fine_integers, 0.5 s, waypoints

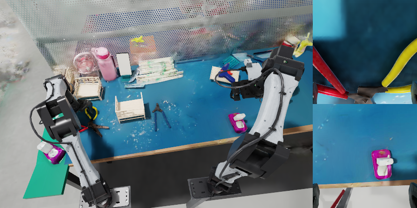R 274 -364 266, 40 1 -92, 1 -100 -1, 96. L 385 353 28, -18 -20 -96, 78 -63 -2, 98. Camera -127 9 847, 56 -4 -83, -10 -99 -2
27444,-36414,26631,-30658,-88,-6418,9630,38487,35272,2821,27208,13004,-3813,9820

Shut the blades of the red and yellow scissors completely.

27431,-36439,26623,-30660,-90,-6427,9655,38371,35602,1120,27276,12966,-3625,9820
